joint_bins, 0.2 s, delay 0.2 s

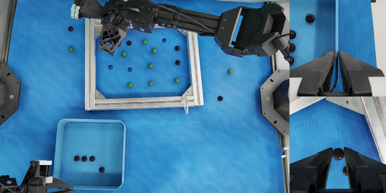R joints -19 49 -36 0 68 1, 191 88 37, 4 14 -99, 94 -34 -1, 14. L joints -65 8 44 -104 -44 54, -258 193 62, 0 -73 -68, -100 0 0, 3. Camera -159 11 791, 21 -3 -98, 2 -100 3

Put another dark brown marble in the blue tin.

128 128 130 129 126 128 0 128 128 128 128 128 128 0
